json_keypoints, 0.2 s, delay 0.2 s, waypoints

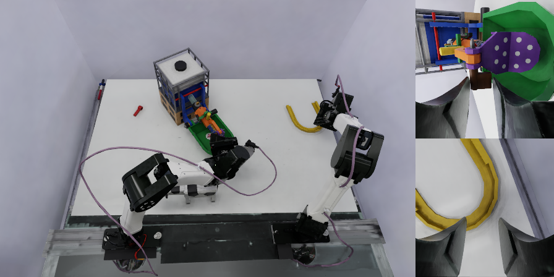R 462 -496 58, 62 -26 -74, -41 -91 -2, 43. L 342 -4 132, 95 -3 -32, -32 -23 -92, 30. Camera -169 60 981, 52 -3 -86, -3 -100 2
{"right": {"points": [387.7, -465.1, 146.9, 474.4, -467.3, 58.3, 448.9, -524.5, 56.9]}, "left": {"points": [228.5, 0.5, 170.3, 334.3, -9.3, 109.3, 350.0, 2.0, 155.0]}}

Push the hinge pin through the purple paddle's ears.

{"right": {"points": [395.9, -476.1, 132.0, 486.5, -483.3, 47.5, 459.8, -541.1, 47.7]}, "left": {"points": [225.6, 2.9, 169.4, 336.5, -0.7, 122.6, 342.6, 3.4, 141.2]}}
